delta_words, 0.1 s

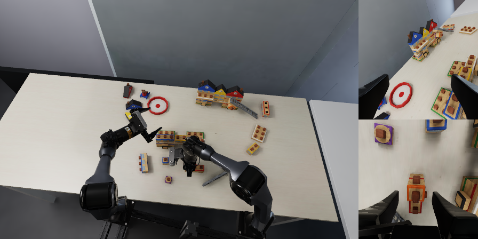R 72 975 338, 0 100 0, 9 0 100, 55. L -97 820 490, 71 29 64, 52 39 -76, 97. Camera 1056, 2 86 51, 100 -3 0

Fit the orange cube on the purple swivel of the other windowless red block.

R right 2 down 14 tipaway 0 close 1 L right 0 open 1
